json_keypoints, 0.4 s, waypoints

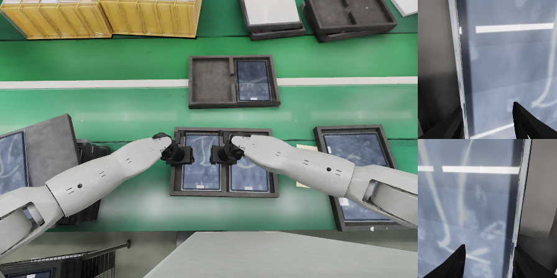R 398 25 36, 0 35 -94, -1 -94 -35, 46. L 396 145 34, -1 -34 -94, -2 -94 34, 47. Base. Head 0 68. Camera 159 61 885, 37 -1 -93, 0 -100 0
{"right": {"points": [397.2, -16.3, 148.3, 398.1, 56.2, 47.1, 397.3, -5.7, 24.2]}, "left": {"points": [396.8, 185.7, 147.4, 395.4, 114.1, 45.5, 396.7, 176.8, 23.2]}, "base": [0.0, 0.0, 0.000], "head": [0.000, 1.192]}

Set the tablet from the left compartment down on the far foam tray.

{"right": {"points": [395.4, -3.3, 162.8, 395.6, 76.9, 67.7, 394.7, 17.4, 40.1]}, "left": {"points": [395.4, 171.7, 159.9, 392.3, 92.0, 64.3, 393.5, 152.0, 37.0]}}
